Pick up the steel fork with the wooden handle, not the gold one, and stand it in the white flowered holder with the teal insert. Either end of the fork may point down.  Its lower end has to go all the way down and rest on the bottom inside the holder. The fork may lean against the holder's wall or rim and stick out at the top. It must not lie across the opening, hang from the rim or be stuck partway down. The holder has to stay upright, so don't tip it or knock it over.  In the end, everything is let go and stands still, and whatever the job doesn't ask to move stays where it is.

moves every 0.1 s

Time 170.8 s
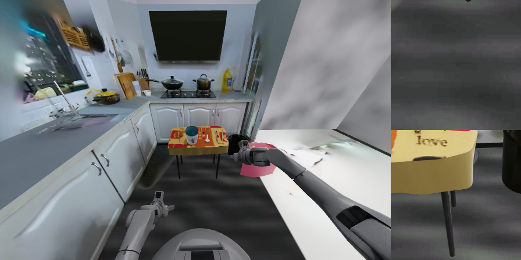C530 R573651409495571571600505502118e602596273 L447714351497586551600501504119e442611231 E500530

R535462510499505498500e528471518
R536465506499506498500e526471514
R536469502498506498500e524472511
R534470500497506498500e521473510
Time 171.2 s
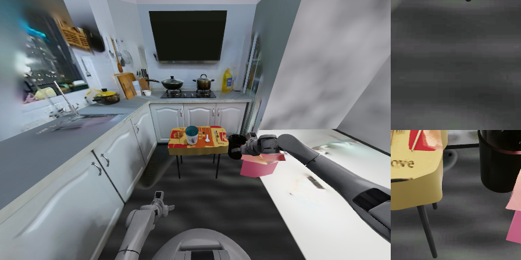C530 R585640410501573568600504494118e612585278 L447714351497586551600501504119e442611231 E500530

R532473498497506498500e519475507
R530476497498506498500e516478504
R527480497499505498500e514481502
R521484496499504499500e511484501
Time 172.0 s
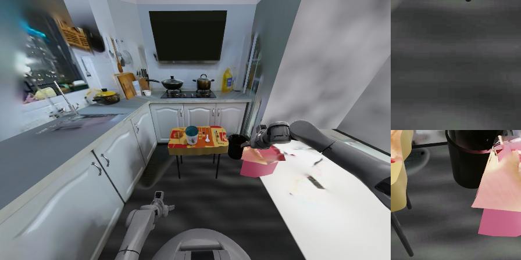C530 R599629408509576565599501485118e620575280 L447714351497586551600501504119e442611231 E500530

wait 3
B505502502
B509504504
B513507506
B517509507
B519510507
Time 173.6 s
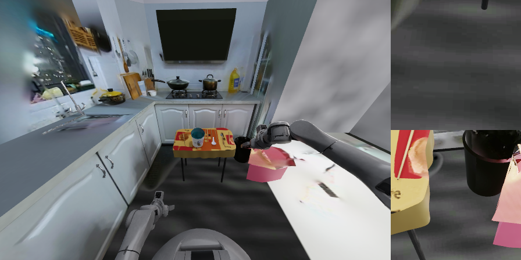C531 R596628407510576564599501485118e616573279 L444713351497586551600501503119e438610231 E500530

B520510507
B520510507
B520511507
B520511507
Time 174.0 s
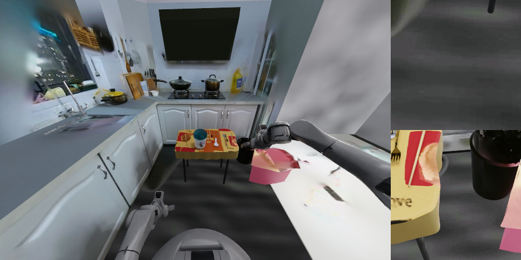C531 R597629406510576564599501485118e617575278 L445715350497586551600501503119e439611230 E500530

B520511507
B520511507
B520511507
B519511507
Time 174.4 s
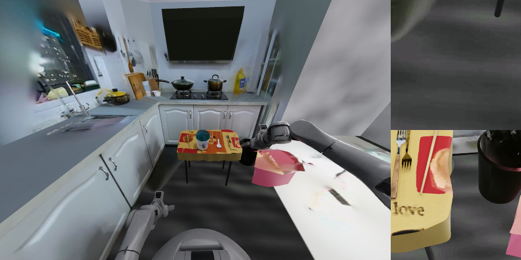C531 R595628405510576564599501484118e614574277 L443713350498586551600501502119e436610230 E500530

B519511508
B519511508
B520511507
B520511507
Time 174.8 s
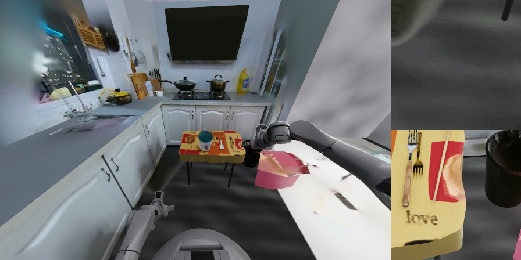C530 R598629409510576564599501485118e618574281 L446714353497586551600501503119e440611233 E500530

B520511507
B520511507
B520511507
B520510507
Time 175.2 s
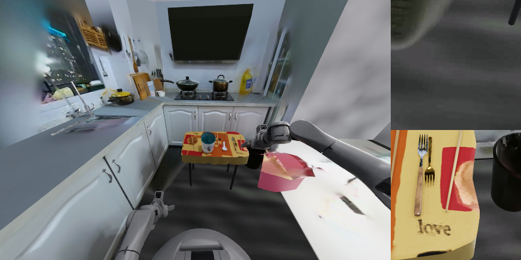C530 R595626409510576564599501485118e615571281 L443711353497586551600501503119e437608233 E500530

B520510508
B520510508
B520511507
B520511507
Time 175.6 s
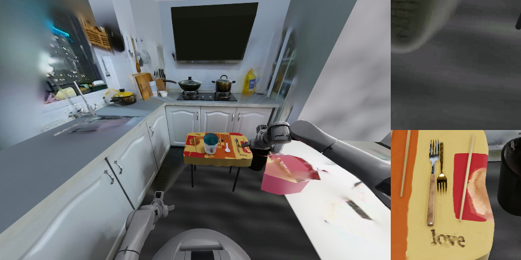C530 R599629412510576564599501484118e618575284 L447714357497586551600501503119e440611237 E500530

B520511507
B520511507
B519511508
B519511508
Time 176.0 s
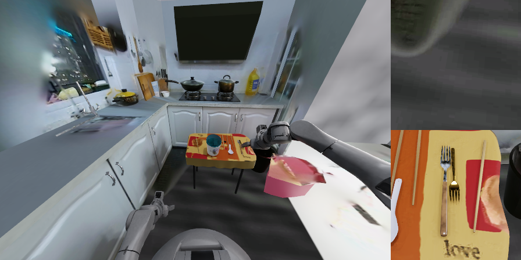C531 R599631409510576564599501484118e618577281 L446716354498586551600501502119e439613234 E500530

B519511508
B520511507
B520510507
B516508505
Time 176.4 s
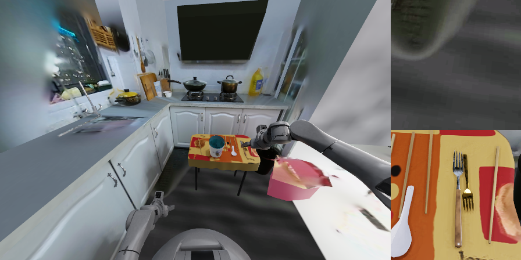C531 R599631407510576564599501484118e619576278 L447716352497586551600501503119e440613232 E500530

B511506503
B507504501
hold
hold
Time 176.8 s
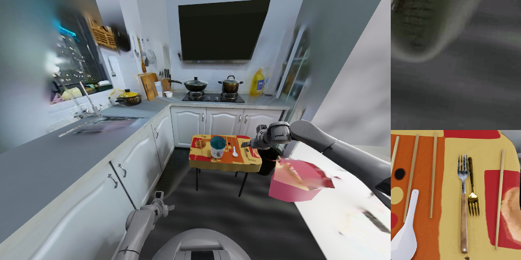C531 R596627404509576564599501485118e617572277 L445712347497586551600501504119e440609227 E500530

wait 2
R499503502499500501500e498500503
R496510504498501502500e497500506
R491520508498501504500e495500509
R489525515499501505500e494500511
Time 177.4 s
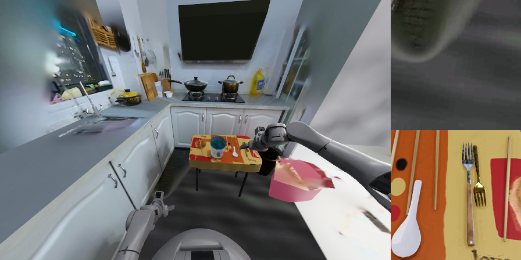C530 R594635404508578561598503482118e613574276 L443713349498586551600501502119e435610229 E500530

R492529519499501505500e492499514
R495530522499501504500e491497517
R500529524500502503500e491495519
R506525527e491493519
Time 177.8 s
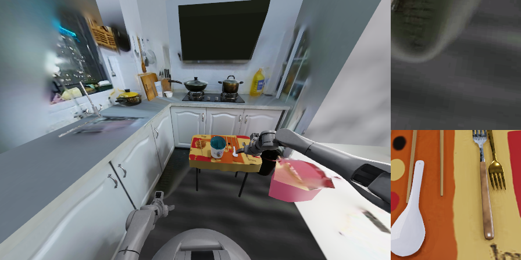C530 R592651409505581559598508481118e610573282 L443713349498586551600501502119e435610229 E500530

R513519529502502499500e491491519
R519513529503501497500e492489519
R522504530505500496500e494489517
R526498529505500496500e495489514
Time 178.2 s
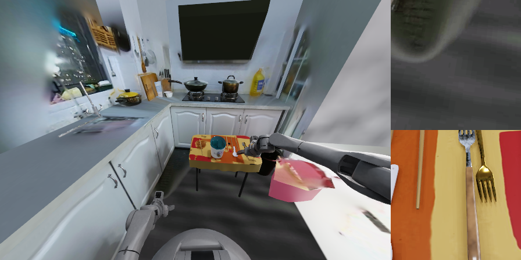C530 R599659417508579560598504481118e607570288 L443713349498586551600501502119e435610229 E500530

R525495525505500496500e495490513
R521492521504500496500e497491510
R513492514503499497500e498494507
R505492509e499497503
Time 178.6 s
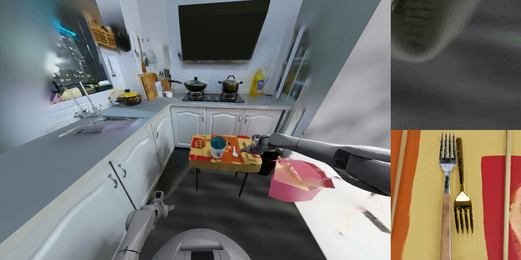C530 R606658423511577563598501481118e606567291 L443713349498586551600501502119e435610229 E500530

R502497504
R502499502
R501498502
R500498502
R501499502
R500499502
R500498502
R500498502
R500499502
R500499502
R500498502
R501498502
R501499502
R501499502
R501498502
R500498502
R500498502
R500498502
R500499502
R500499502
R500499502
R500498502
R501498502
R501499502
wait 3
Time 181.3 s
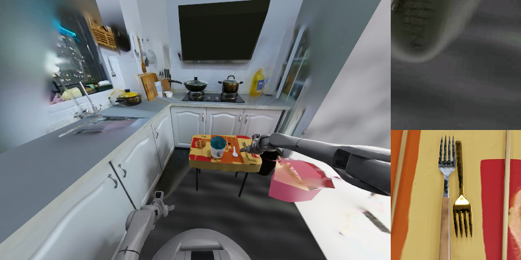C530 R606658424511576563598501481118e606567291 L443713349498586551600501502119e435610229 E500530

R499500501500500500460
R499500501500500500460
R498501501500501499460
R498502500500501499460
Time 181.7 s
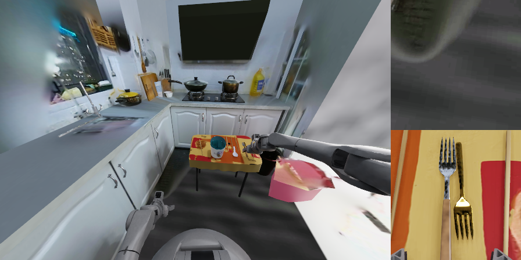C530 R606657424512576564598500481055e605567291 L443713349498586551600501502119e435610229 E500530

R497503500500500500469
R497504499500500500492
R497505499
R498505498
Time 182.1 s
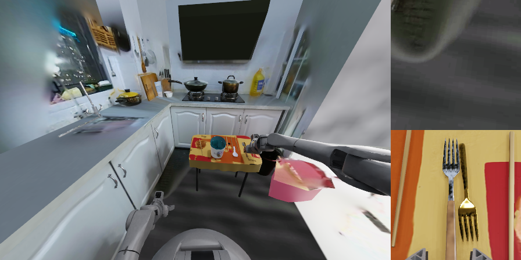C530 R605658425512576564598501481033e605568292 L443713349498586551600501502119e435610229 E500530

R499505498
R500505498
R501506498
R501506498
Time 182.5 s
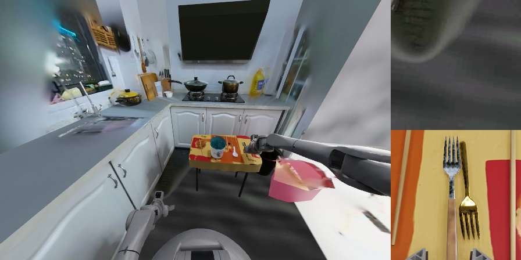C530 R605659425512576564598500481033e604568292 L443713349498586551600501502119e435610229 E500530

R500505498
R500505498
R500506498
R500506498
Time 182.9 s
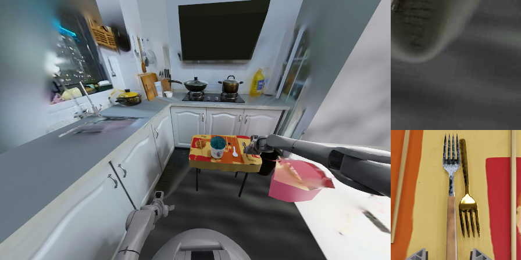C530 R605660425512576564598500481033e604568292 L443713349498586551600501502119e435610229 E500530

R500505499
R501505499
R500505498
R500505498
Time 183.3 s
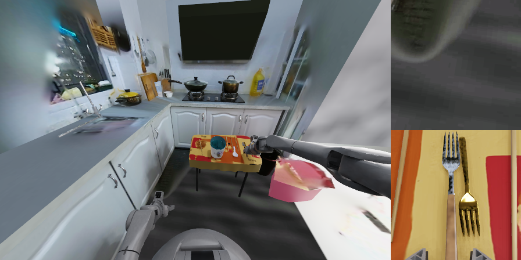C530 R605661425512576564598500481033e604569292 L443713349498586551600501502119e435610229 E500530

R500506498
R500506498
R500505498
R500505499
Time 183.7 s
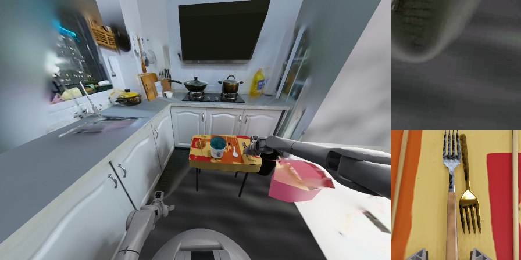C530 R605662425512576564598500481033e603569292 L443713349498586551600501502119e435610229 E500530

R500506499
R500506498
R500505498
R500500500
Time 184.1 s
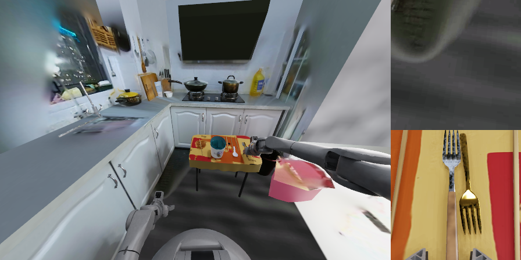C530 R605662425512576564598500481033e603570292 L443713349498586551600501502119e435610229 E500530

hold
hold
hold
hold
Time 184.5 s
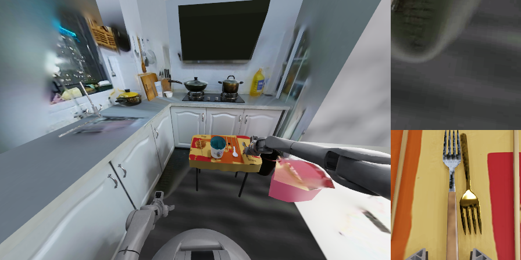C530 R605662425512576564598500481033e603570292 L443713349498586551600501502119e435610229 E500530

R500501500500500500467
R500501500500500500467
R500500500500500500485
R500500500500500500491
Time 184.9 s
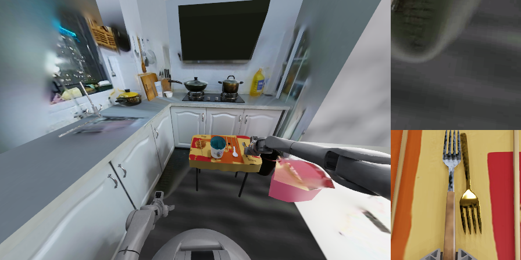C530 R605662425512576564598500481010e603569292 L443713349498586551600501502119e435610229 E500530

R500500500500500500491
R500500500500500500491
R500478499500498498491
R499456499499495495491
R499449501499490491491
R498453503498487488491
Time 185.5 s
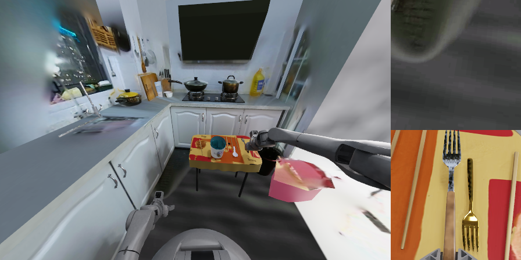C530 R604649424513576563599491491010e607562292 L443713349498586551600501502119e435610229 E500530

R498459502497486487491
R496458502497485487491
R494460502498485487491
R493461502498485487491
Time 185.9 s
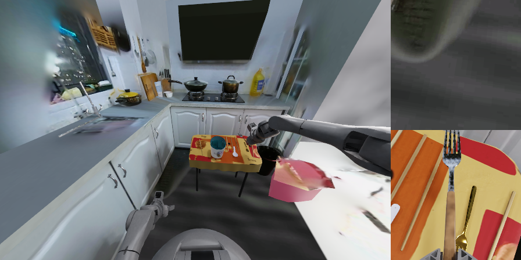C530 R602634424515576563595472512010e610554294 L443713349498586551600501502119e435610229 E500530

R492463501497485487491
R491464501497486487491
R489465501498486487491
R487467501498485487491
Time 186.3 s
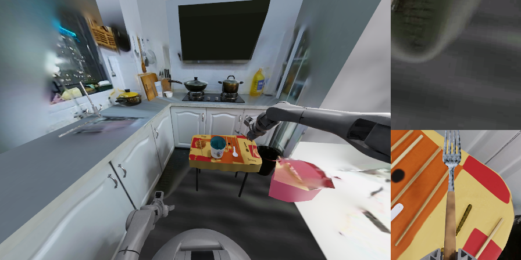C530 R599622424517576563583455532010e610546297 L443713349498586551600501502119e435610229 E500530

R487468501497485487491
R486468501497485487491
R484469501497485487491
R484470501498485487491
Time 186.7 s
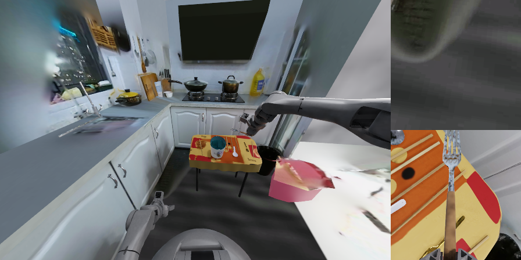C530 R595611423518576562565443551010e609538299 L443713349498586551600501502119e435610229 E500530

R483471502498485488491
R483472501497484488491
R483472501498484487491
R481471502498485487491
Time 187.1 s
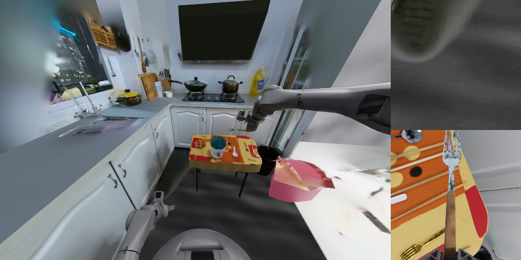C530 R590603423520576562541436565010e609529300 L443713349498586551600501502119e435610229 E500530

R479473502498485488491e495468503
R478474503498484488491e494467502
R477472505499484487491
R477474503498484487491
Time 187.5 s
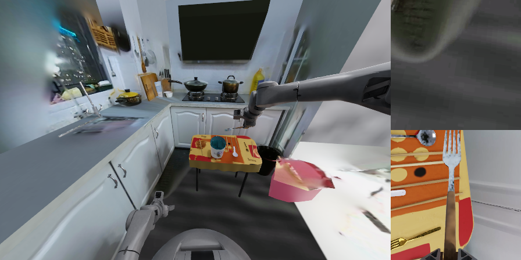C530 R584596422521575563514434574010e607518301 L443713349498586551600501502119e435610229 E500530

R477479501498484487491
R477479501498484487491
R477482500497484487491
R477483500497484487491
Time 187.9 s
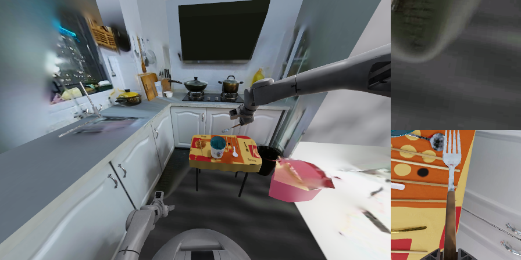C530 R577589422521573564485437576010e604509301 L443713349498586551600501502119e435610229 E500530

R477485500497484487491
R477486499497484487491
R479488499497485488491
R481490499498487490491
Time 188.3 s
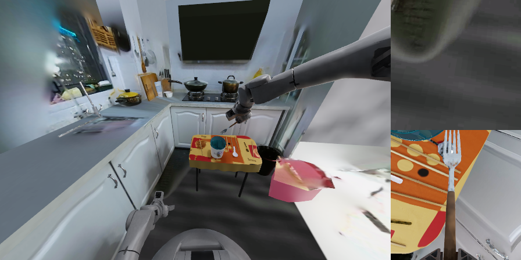C530 R570585422521572566460445573010e600501301 L443713349498586551600501502119e435610229 E500530

R485493499498490492491
R485494498498489491491
R484494498497488490491
R486495498497490492491
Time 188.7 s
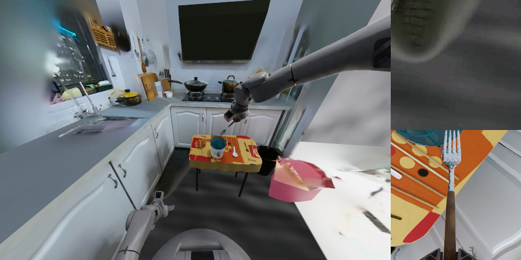C530 R564583421520572566443454568010e598496300 L443713349498586551600501502119e435610229 E500530

R486494499498490491491
R486495499498488489491
R486496499498490491491
R487497498498491492491
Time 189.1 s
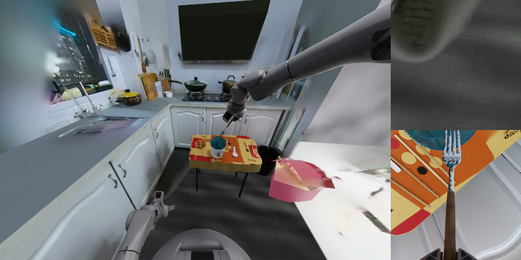C530 R560581420520571568429463560010e594493301 L443713349498586551600501502119e435610229 E500530

R488497499498490491491
R488497498497490491491
R488497499497491492491
R489497499498491493491
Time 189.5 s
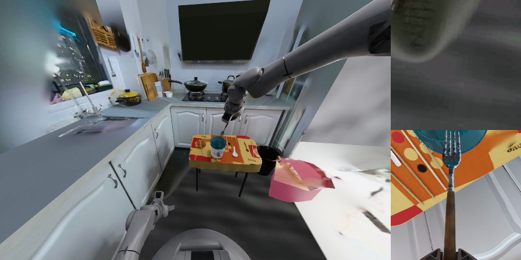C530 R556580420520571568418474551010e591490301 L443713349498586551600501502119e435610229 E500530

R491499499498492493491
R492499499498493493491
R495499499499496496491
R495499499499496497491
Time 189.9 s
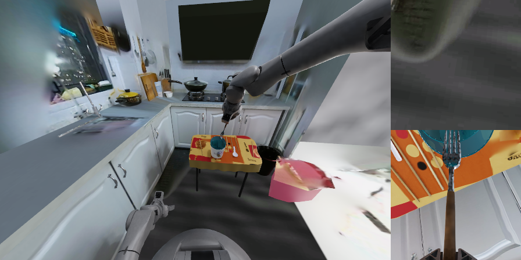C530 R553580420520570568412481545010e589488301 L443713349498586551600501502119e435610229 E500530

R494500499499495496491
R493500499499494495491
R494500499499495495491
R494500499499495496491
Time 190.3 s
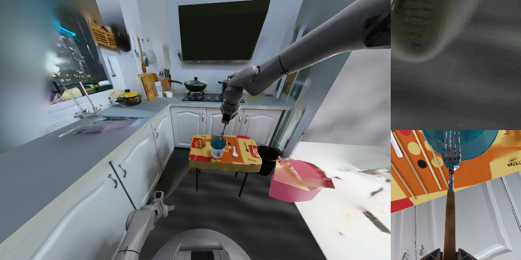C530 R551580419519570569409487539010e587487301 L443713349498586551600501502119e435610229 E500530

R495500499499496497491
R496500499499497497491
R496500500499497497491
R497500500499497497491
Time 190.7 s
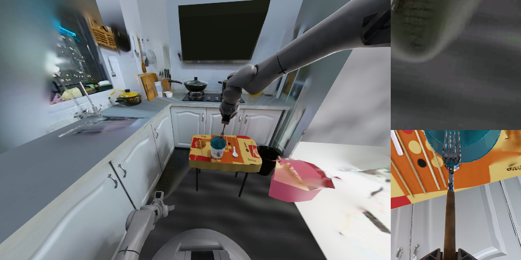C530 R549579419519570569407491535010e586486301 L443713349498586551600501502119e435610229 E500530

R497500499499497497491
R497500499499497498491
R497500499499497498491
R497500500500497498491
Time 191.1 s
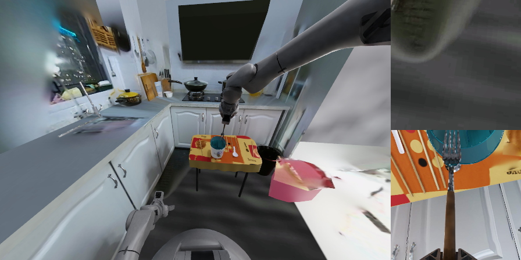C530 R549579419519570569405495532010e585486301 L443713349498586551600501502119e435610229 E500530

R496500500500497497491
R496501499499497497491
R496501498499497497491
R497500499499497498491
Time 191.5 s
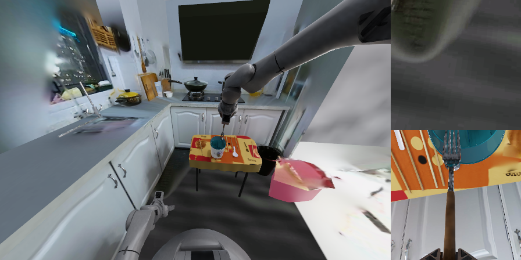C530 R547579419519570569404498528010e584485301 L443713349498586551600501502119e435610229 E500530

R497501499499497498491
R497501500499497498491
R498500500
hold
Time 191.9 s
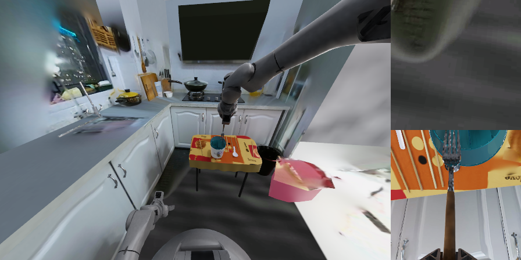C530 R547579419518570569403500526010e584485301 L443713349498586551600501502119e435610229 E500530

hold
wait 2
R501504505
R502507510
R502511511
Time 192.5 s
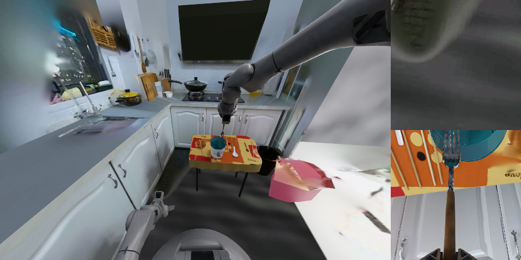C530 R547580422518569570403500525010e583486302 L443713349498586551600501502119e435610229 E500530

R502512509
R501514507
R501516506
R501517506
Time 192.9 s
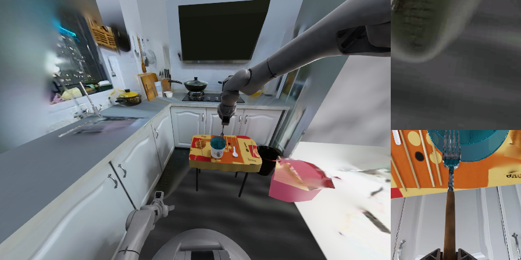C530 R548584425518570569403500525010e582489305 L443713349498586551600501502119e435610229 E500530

R502515506
R501515505
R501516504
R500518503
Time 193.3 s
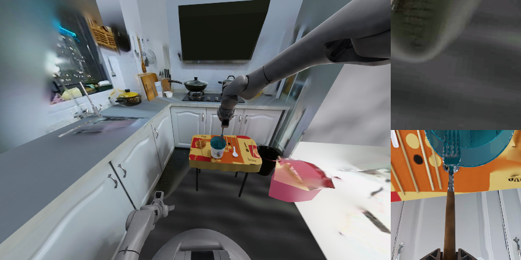C530 R548589427518570569403500525010e582493307 L443713349498586551600501502119e435610229 E500530

R500516503
R500516501
R500517500
R499519499
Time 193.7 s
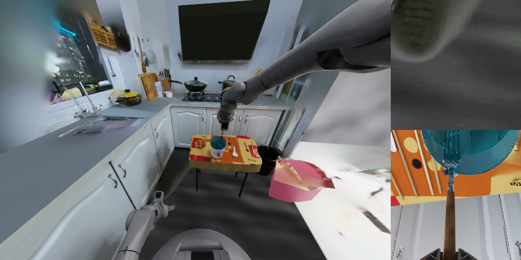C530 R549594428518570569403500525010e581496308 L443713349498586551600501502119e435610229 E500530

R498519498
R498518498
R499518498
R499519498
